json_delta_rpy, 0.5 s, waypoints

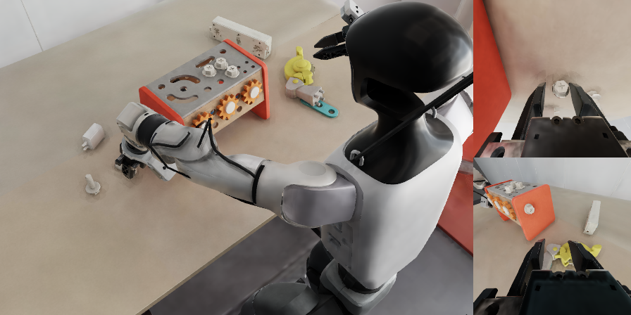R 375 -209 129, 56 72 -40, 76 -64 -8, 38. L 380 277 22, 27 11 -96, -42 91 -1, 37. Camera -220 415 780, 52 -35 -78, -55 -83 0

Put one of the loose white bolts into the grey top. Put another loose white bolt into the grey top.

{"right": {"position": {"x": 0.1, "y": 0.2, "z": 0.2}, "rotation": {"roll": -0.1, "pitch": 0.1, "yaw": 0.0}, "grip": 0.48}, "left": {"position": {"x": -0.6, "y": 5.6, "z": -3.6}, "rotation": {"roll": 1.0, "pitch": 0.2, "yaw": 0.2}, "grip": 0.48}}
